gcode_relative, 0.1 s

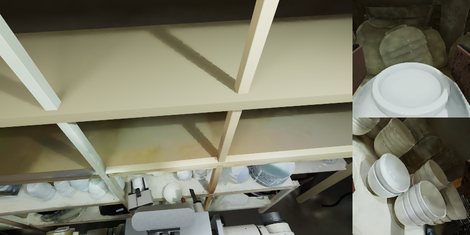R 274 -97 191, 97 17 -19, 25 -57 78, 84. L 409 220 131, 98 20 -6, 20 -98 0, 69. Camera -61 -37 1289, 66 -3 -75, -7 -100 -3

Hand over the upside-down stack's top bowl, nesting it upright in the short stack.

T2 G91 G1 X0.5 Y0.0 Z-1.1 A0.0 B0.0 C0.0 S67.0
